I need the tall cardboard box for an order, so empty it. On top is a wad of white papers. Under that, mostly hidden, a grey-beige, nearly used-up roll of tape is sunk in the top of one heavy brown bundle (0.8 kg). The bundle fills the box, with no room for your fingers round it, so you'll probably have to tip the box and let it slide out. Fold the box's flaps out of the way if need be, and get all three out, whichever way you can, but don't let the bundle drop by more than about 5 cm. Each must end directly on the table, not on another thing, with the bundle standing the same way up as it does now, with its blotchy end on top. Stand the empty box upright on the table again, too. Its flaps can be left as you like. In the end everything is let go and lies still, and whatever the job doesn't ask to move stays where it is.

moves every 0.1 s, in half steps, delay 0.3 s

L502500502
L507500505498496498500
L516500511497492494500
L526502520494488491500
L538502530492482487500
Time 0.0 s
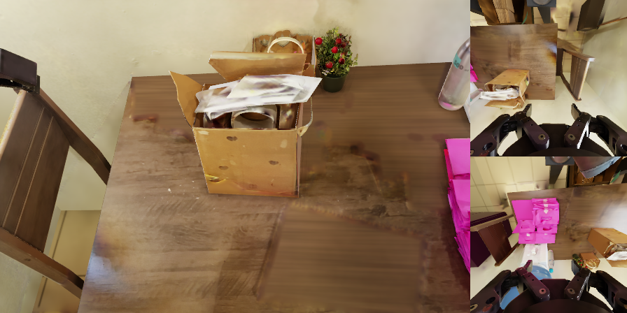C554 R601602337503588548400498508087 L413598348504586551400502505087

L550504538489476482500
L563506545486470480500
L576508551482466477500
L588512557479460475500
L599516561477456474500
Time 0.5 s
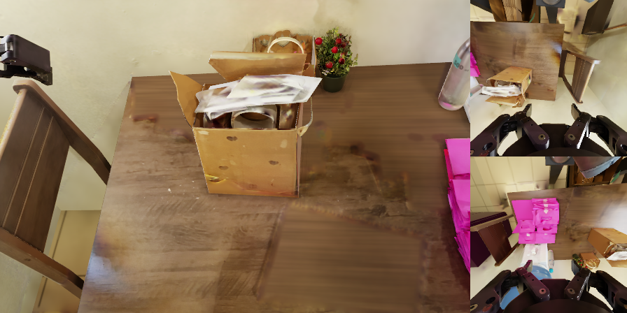C554 R601602337503588548400498508087 L417598351505587548400507497087

L609520563475452474500
L618524566475448474500
L628528566473444474500
L636534565471440477500
L644540563470438479500
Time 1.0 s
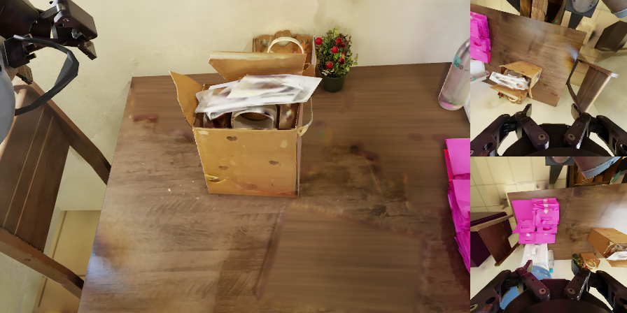C554 R601602337503588548400498508087 L431600360507591540405519475087

L649546558470436481500
L654550555470434483500
L656556551471434485500
L658560544469434487500
L657564538470434491500
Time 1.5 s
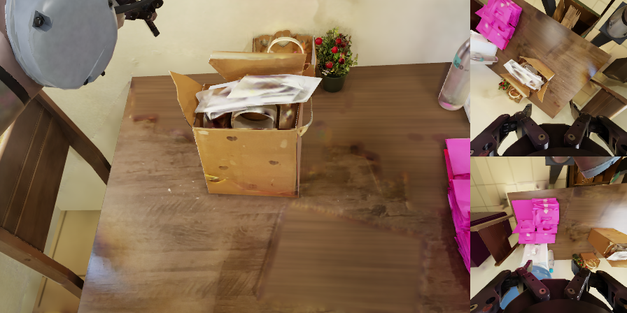C554 R601602337503588548400498508087 L451606369508595529420523445087

L656568533472434493500
L651570525473436497500
L646570520475438498500
L639570515478442500500
L630568509480444502500
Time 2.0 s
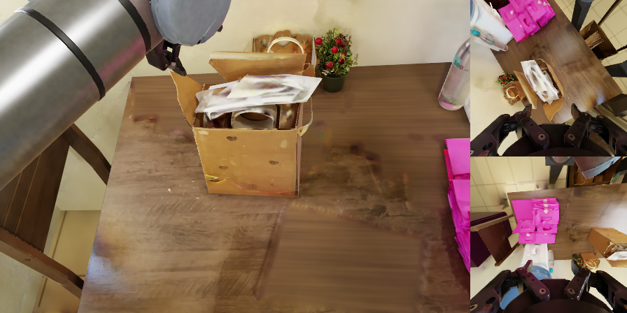C554 R601602337503588548400498508087 L474615376507598516445517418087

L621566504482450503500
L608560503485454505500
L595554499487460504500
L579548498489466504500
L562538497491474504500
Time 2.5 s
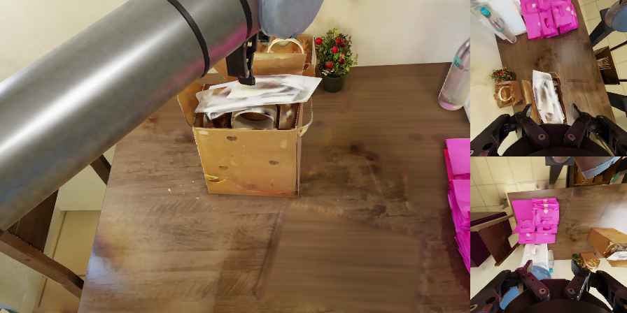C554 R601602337503588548400498508087 L494625378503600506472507404087

L546528498492480503500
L530518499496488503500
L518510499498492502500
L510506498
L504504499
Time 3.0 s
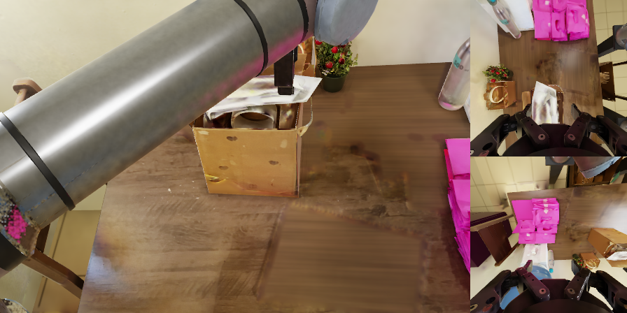C554 R601602337503588548400498508087 L505631378500600501489501401087

hold
hold
hold
hold
L500512498498502500500
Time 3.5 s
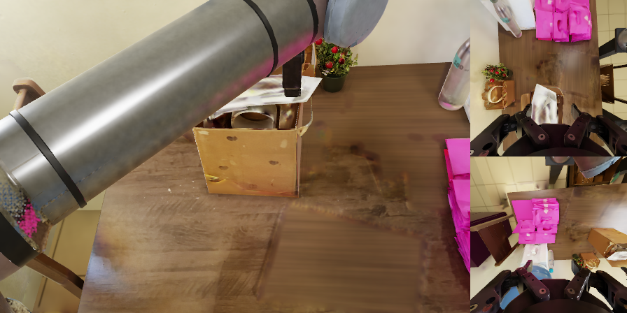C554 R601602337503588548400498508087 L507632378500600501491501400087

L501524496
L501534494498504498500
L501542494
L501534494
L501532506
L501528516
L502524522
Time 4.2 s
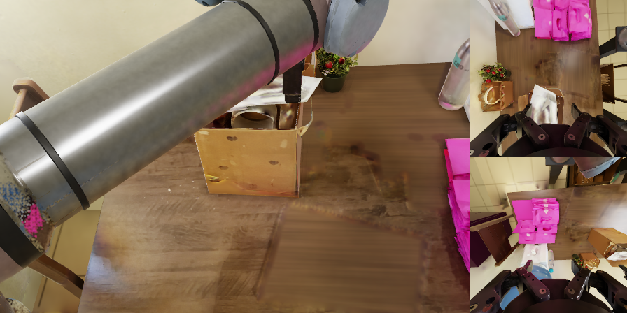C554 R601602337503588548400498508087 L507636378500600500491500400087

L501526530
L502526534
L503518530
L502524522
L503530514
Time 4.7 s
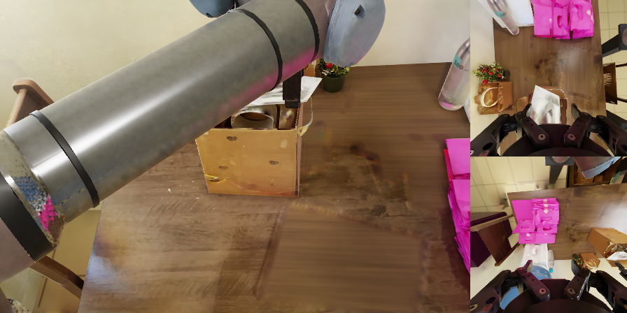C554 R601602337503588548400498508087 L507640380500600499490499401087

L501534508
L500538502
L500530500500500500460
L498520500500500500460
L498512500500500500460
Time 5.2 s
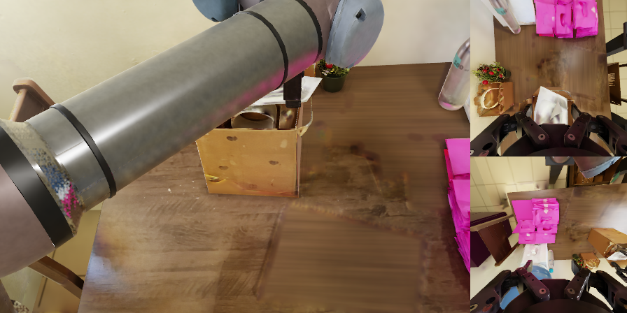C554 R601602337503588548400498508087 L508644383500600500490500401087

L500506500
L500504500500500500460
L500504498500500500460
L498504498498500500460
L498504498498500500460
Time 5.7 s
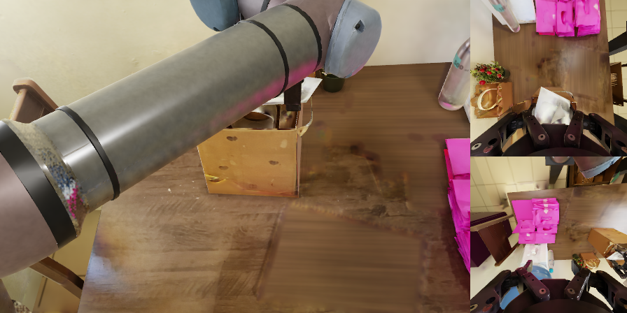C554 R601602337503588548400498508087 L508647383500600500490500401071

L497504496
L497504496
L497504496
L497504496
L497490496
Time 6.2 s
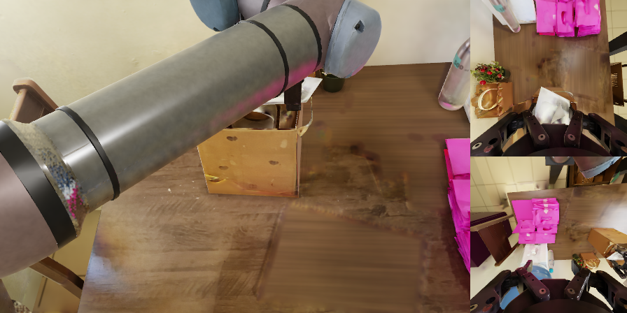C554 R601602337503588548400498508087 L508647383500600500490500400070

L499478494
L499466494
L499454494
L501446492
L501444492
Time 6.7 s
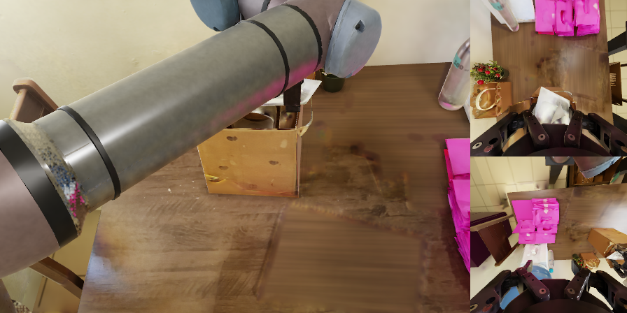C554 R601602337503588548400498508087 L508647382500600499490499401069

L501450492
L501450492
L501450492
L499448492
L499446492
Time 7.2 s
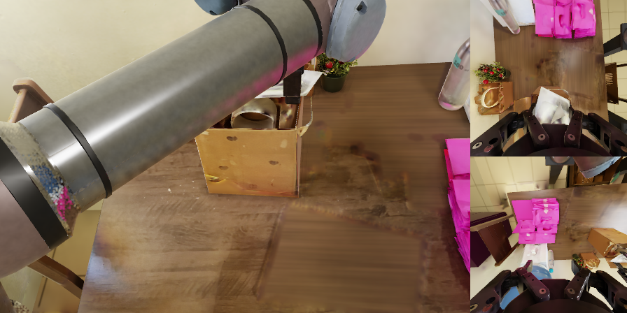C554 R601602337503588548400498508087 L507641381500600499490499401069

L499444492
L501444492
L501450492
L501462494
L499474496
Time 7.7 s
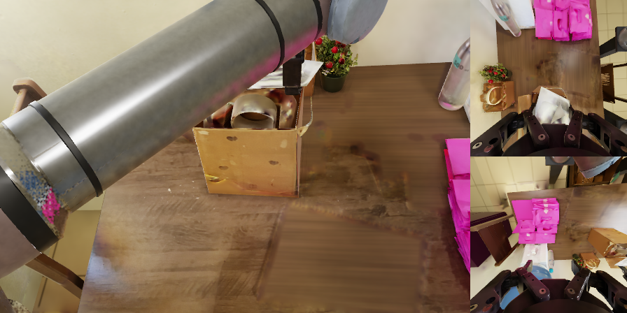C554 R601602337503588548400498508087 L507634380500600499490499401069

L500482498
L500488498
L500492500
L500494500
hold
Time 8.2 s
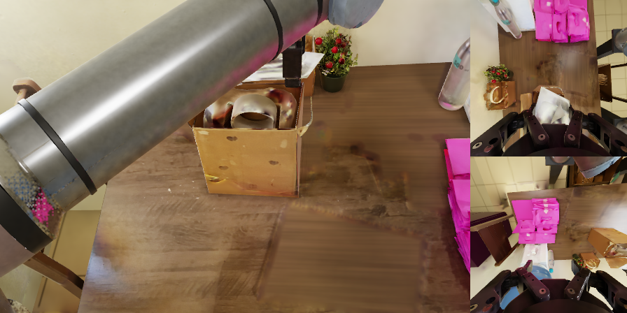C554 R601602337503588548400498508087 L507629380500600499490499401069

hold
hold
hold
hold
hold
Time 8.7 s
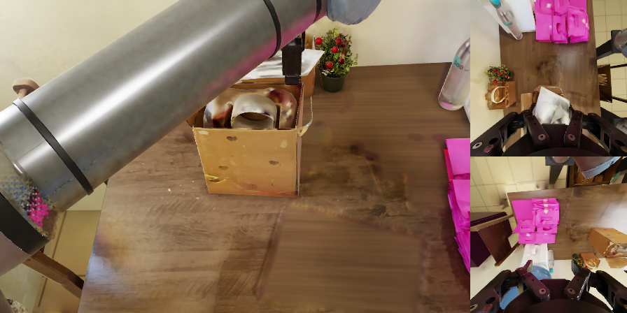C554 R601602337503588548400498508087 L507628380500600499490499401069

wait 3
L493500493500504500490
L468496471502512500490
L430488442502524502490
L387484405502538502490
L346488367502554502490
L312500337504566501490
L345506365502554502490
L329524352502558502490
L321546342502562502490
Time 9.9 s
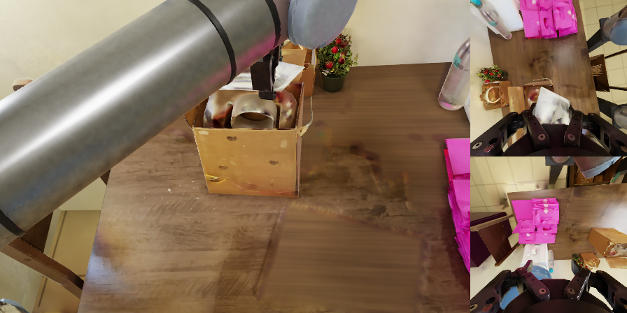C554 R601602337503588548400498508087 L495627369500600500475500403069

L306570328503568504490
L345562364502554502490
L350576367502554502490
L364584380502550502490
L376586390502548502490
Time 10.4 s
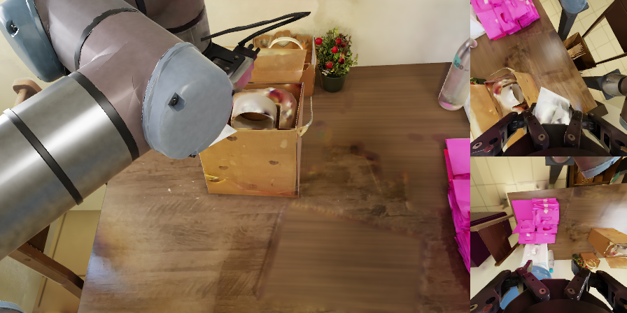C554 R601602337503588548400498508087 L469631346499600502446501416069

L401574412502538502490
L432552441502526502490
L461532466500516502490
L479516484500508500490
L490508492
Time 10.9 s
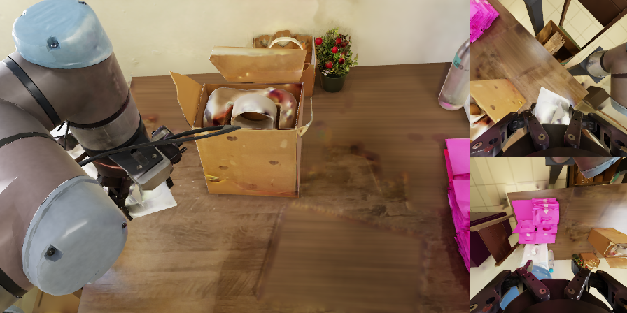C554 R601602337503588548400498508087 L449642328499600503426501432069

L495504497
hold
hold
hold
hold
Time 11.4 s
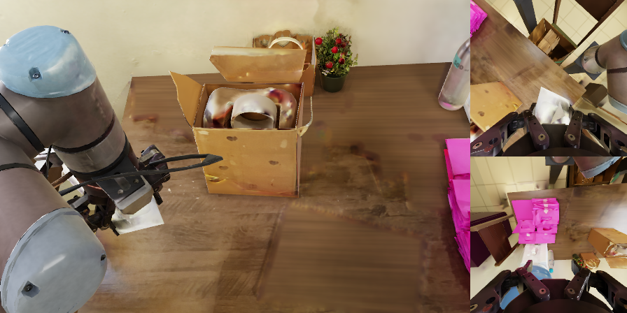C554 R601602337503588548400498508087 L445646325499600503423501436069

L503504504
L507520515500506502490
L514544532502512502490
L517576550502520502490
L520606565502528502490
L516634576502534502490
L508658580502540502490
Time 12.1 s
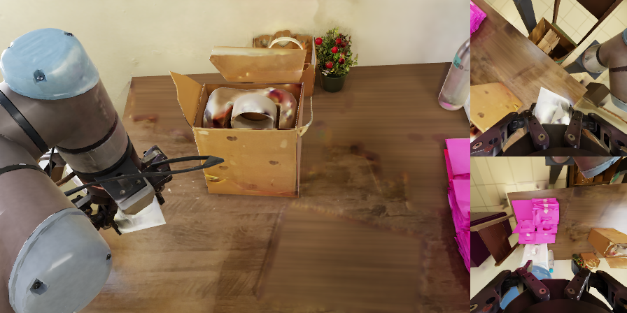C554 R601602337503588548400498508087 L446648327499600503422501438069

L498674578502544502490
L484684570502546502490
L472684558503548504490
L462678546503546504490
L455664531503544504490
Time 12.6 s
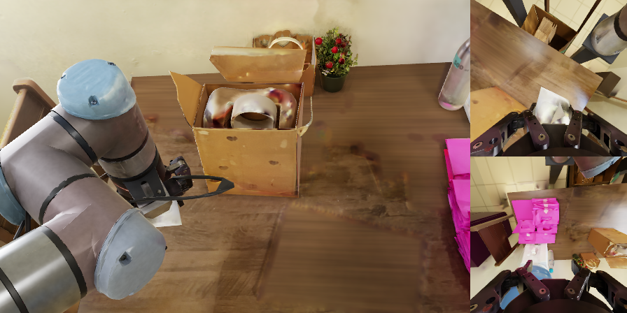C554 R601602337503588548400498508087 L448668338499600505412502453068

L453642519503538504490
L457616510500532502490
L466584504500524502490
L478554500500516502490
L486532499500508502490
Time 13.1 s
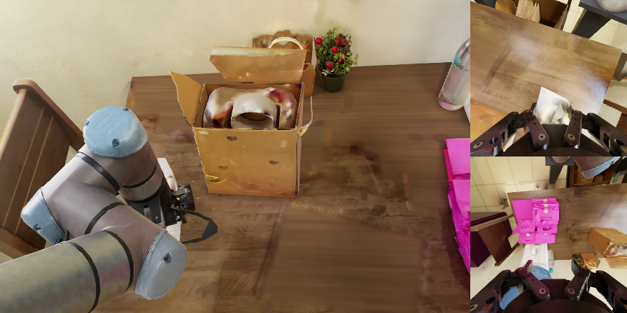C554 R601602337503588548400498508087 L443693344499600507403501475068

L494516499
L496508501
L498504500
hold
hold
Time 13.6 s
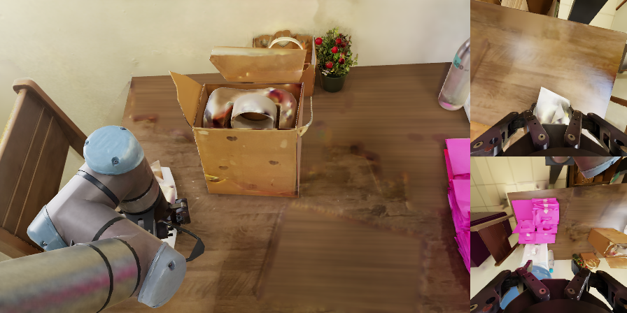C554 R601602337503588548400498508087 L440701345499600507402500482068

L498510500
L498520500
L498518500
L500520500
L500518500
L500514500500502498520
L500508500500502498520
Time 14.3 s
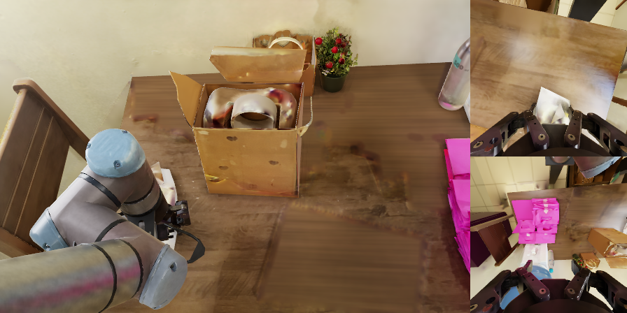C554 R601602337503588548400498508087 L440703345498600507402500483068

L500504500500502498520
L500502498500500500520
L500500498500500500520
L500500498498500500506
hold
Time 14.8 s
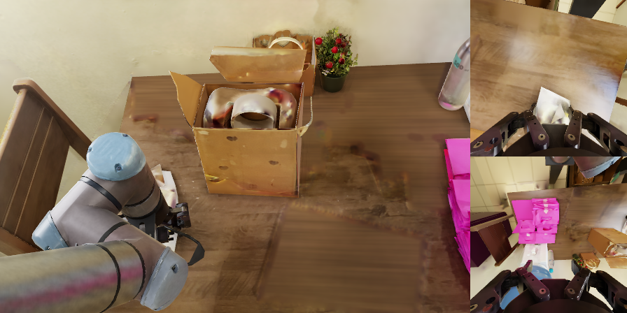C554 R601602337503588548400498508087 L439705345499600507401500483074

hold
hold
hold
hold
hold
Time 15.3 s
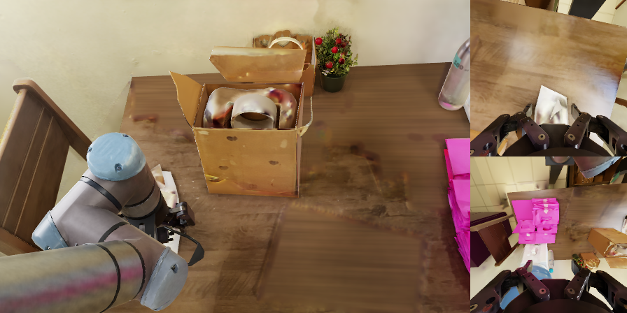C554 R601602337503588548400498508087 L439705344499600506401500483087

hold
L500488500
L500476500
L500464500
L500456502
L500452502
L500450502
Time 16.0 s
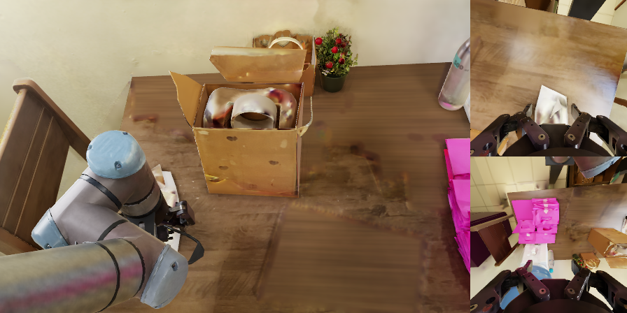C554 R601602337503588548400498508087 L439704344499600506401500483087

L500462500
L500474500
L500484500
L500492500
L500496500
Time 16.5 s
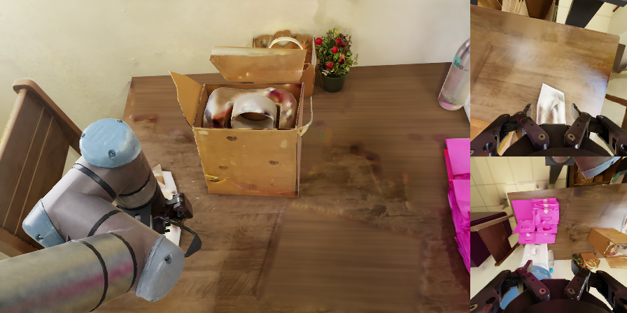C554 R601602337503588548400498508087 L439698345499600506401500483087

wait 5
L504496501500498500500
L511486506500492500500
L522468510500482498500
L535444516500470498500
L546420520500458498500
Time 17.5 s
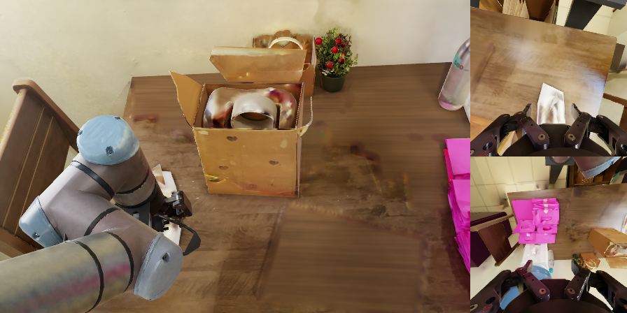C554 R601602337503588548400498508087 L440696345499600506401500483087

L557398520497448496500
L562378517497440496500
L565362513497436496500
L564350505497432496500
L560342495495432497500
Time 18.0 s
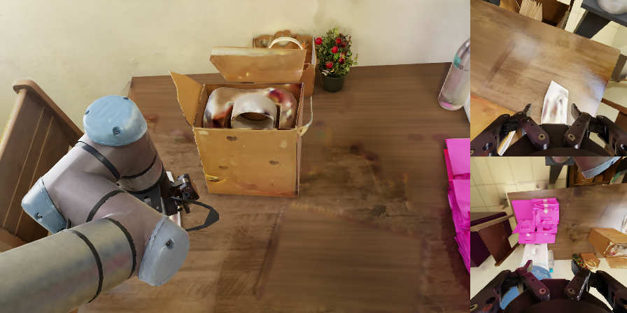C554 R601602337503588548400498508087 L445687347499600506406501467087

L552342486495434497500
L543350480496438499500
L534364475496444499500
L524386477498454498500
L517416481498464500500
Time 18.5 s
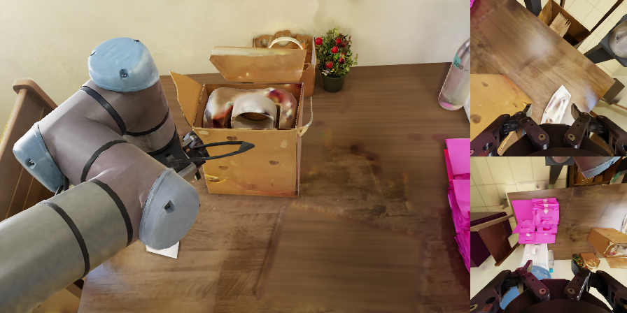C554 R601602337503588548400498508087 L454666348499600504422501437087

L510444486500478500500
L506468491500486500500
L503484495500494500500
L502492498
hold
